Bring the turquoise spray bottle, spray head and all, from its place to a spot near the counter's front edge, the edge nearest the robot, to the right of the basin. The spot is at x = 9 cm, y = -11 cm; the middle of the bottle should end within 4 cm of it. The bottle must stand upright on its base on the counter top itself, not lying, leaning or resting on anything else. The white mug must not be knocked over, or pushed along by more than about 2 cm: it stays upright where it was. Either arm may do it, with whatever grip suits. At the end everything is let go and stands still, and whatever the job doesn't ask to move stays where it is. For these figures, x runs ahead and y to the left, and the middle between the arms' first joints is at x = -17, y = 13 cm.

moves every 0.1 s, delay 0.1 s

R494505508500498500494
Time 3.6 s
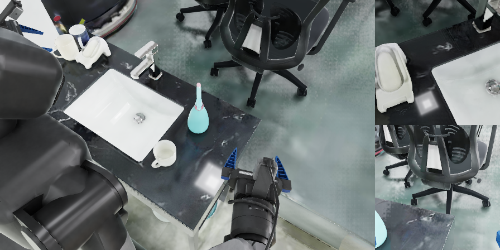C558 R545661326521527594597501478101e477676248 L374664440568559543554499416101e308655358

R488510517499496500494
R479518531499492500491e498498496
R472523541498489500494e499498496
R467530544496487500491
R467527545498487499494
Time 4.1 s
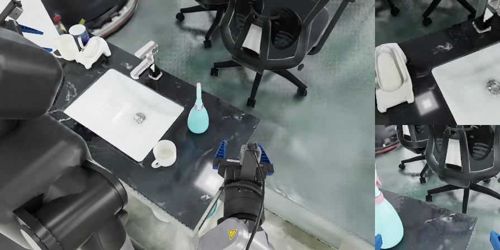C558 R536669340510530595599500490089e477677248 L374664440568559543554499416101e308655358

R468526546499488501491
R468527546498488501494e509503514
R468526546498488500491e511502515
R468527544498488500494
R475519535499491500491
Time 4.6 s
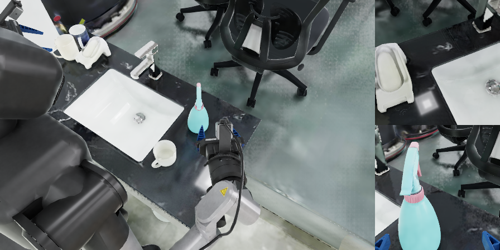C558 R520684363490534594599500511076e480679256 L374664440568559543554499416101e308655358

R482513526499493500494
R492506513500496500500
R498501504
hold
hold
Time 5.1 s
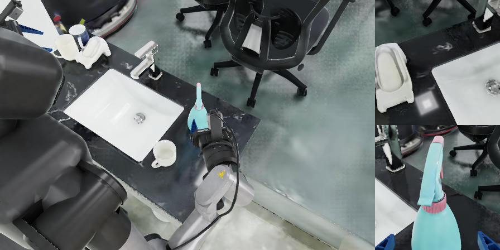C558 R514688371482534592598500520069e482681263 L374664440568559543554499416101e308655358

hold
R497504512
R494508524
R490512536
R490514543
R490511536
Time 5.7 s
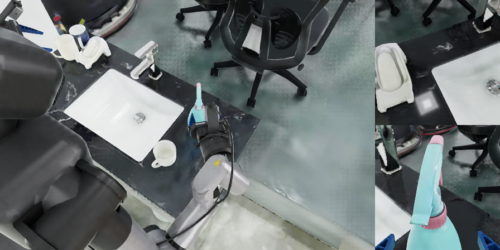C558 R513693382482535592598499519069e482682269 L374664440568559543554499416101e308655358

R492507526
R497504513500500500460
R498500504500500500460
R500500501500501500460
R500500500500500500464
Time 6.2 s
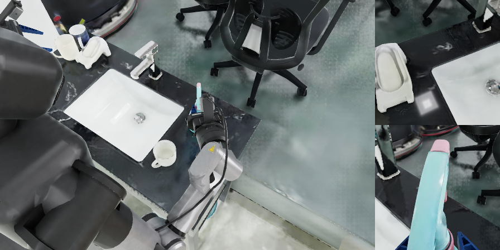C558 R511695391482535592598499519033e482683276 L374664440568559543554499416101e308655358

R499500500500500500470
R500500500500500500470
R500500500500500500470
R500493500
R500485500
R501480500
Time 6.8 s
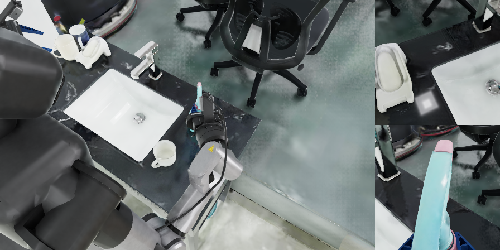C558 R510694391482535592598500519031e482683276 L374664440568559543554499416101e308655358

R501480500
R501488500
R501495501
hold
hold
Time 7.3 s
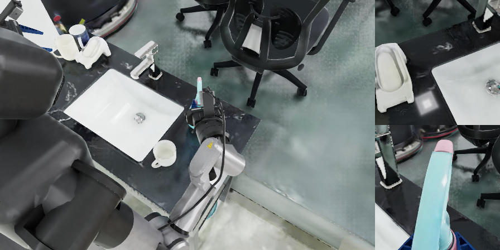C558 R510688391482534592598500519031e484682276 L374664440568559543554499416101e308655358

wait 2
R496499492500499500490
R491499483500498500490
R491500466500496500490
R492500453500494500490
R499501445499495500490
R502501443499494499490
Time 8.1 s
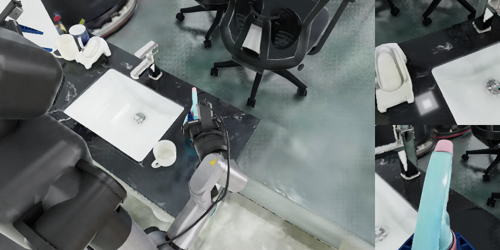C558 R506687376475534591596500527031e482681265 L374664440568559543554499416101e308655358

R502501442499494499490
R500500442499495500490e499479454
R493502444499495500490e495476452
R487507444498494500490
R479514455499494500490
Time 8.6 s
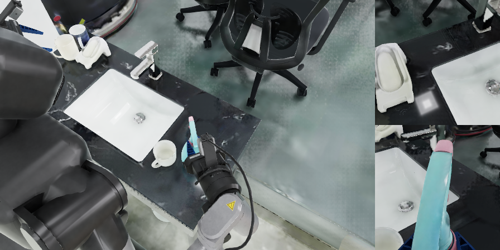C558 R503686347464534587592499538031e480673245 L374664440568559543554499416101e308655358

R477519467499495500490e481486473
R482518482e490485478
R490518491
R495512497
R498508499e504491492
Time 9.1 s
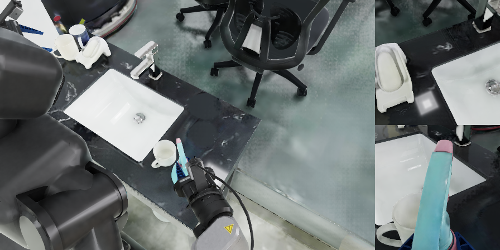C558 R495694335459535584590500544031e474668235 L374664440568559543554499416101e308655358

R500503500e505491492
R499503498
hold
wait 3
R499501499500500500518
R499501499500500500518
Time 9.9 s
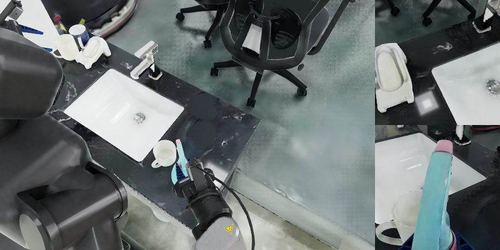C558 R495695335459535584590500544032e474666233 L374664440568559543554499416101e308655358

R500501500500500500515
hold
hold
hold
hold
R505496491500500500521
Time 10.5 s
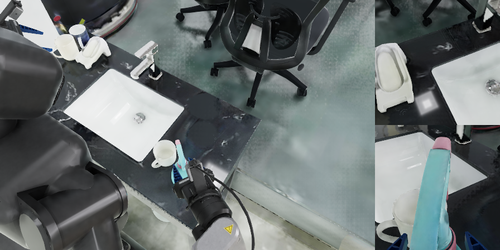C558 R495696335459535584590500544048e474666233 L374664440568559543554499416101e308655358

R509492482500500500521
R517488469500500500511
R521485460e509469478
R520488465499501499533e510466478
R514494472497501500533
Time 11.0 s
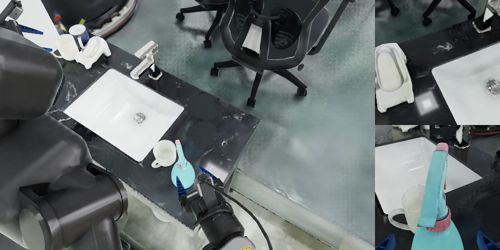C558 R501689323458533585590499545075e476659228 L374664440568559543554499416101e308655358

R507497485499501500519
R503499495
Re503495498
Re503495498
hold
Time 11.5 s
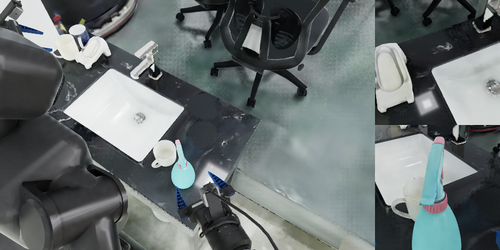C558 R504688317459534585590499543100e477654225 L374664440568559543554499416101e308655358

hold
hold
hold
hold
hold
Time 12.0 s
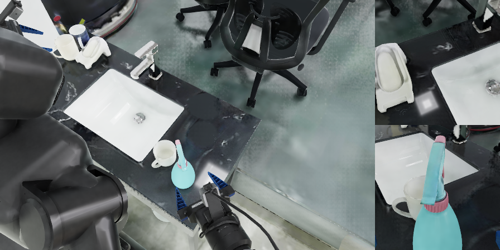C558 R504688317459534585590499544100e477653224 L374664440568559543554499416101e308655358

hold
hold
hold
hold
hold
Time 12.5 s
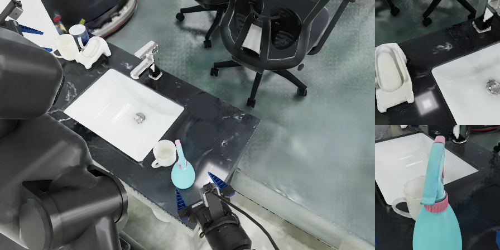C558 R504688317459534585590499544100e477653224 L374664440568559543554499416101e308655358

hold
hold
hold
hold
hold
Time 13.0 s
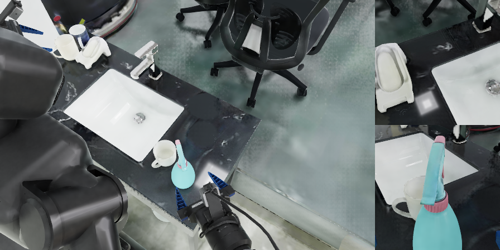C558 R504688317459534585590499544100e477653224 L374664440568559543554499416101e308655358

done
